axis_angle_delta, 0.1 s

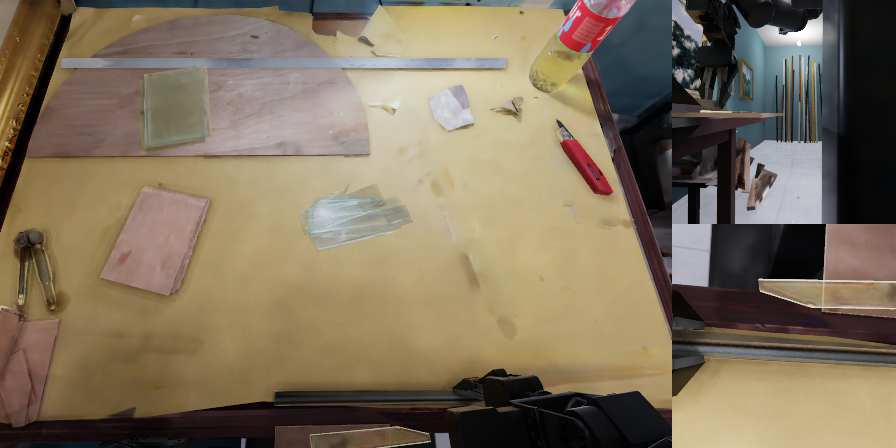R 69 -178 21, -2 26 -97, 100 5 -1, 20. L -27 111 -5, -2 -100 0, 0 0 -100, 3. Camera 160 30 572, 33 -3 -94, -2 -100 2

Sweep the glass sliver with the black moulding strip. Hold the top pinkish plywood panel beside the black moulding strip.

right position: 0.8 0.0 0.0; rotation: -0.04 -1.00 0.06 1.6; gripper: 1.5
left position: 0.0 0.0 0.0; rotation: -0.14 -0.68 -0.72 0.1; gripper: 0.0
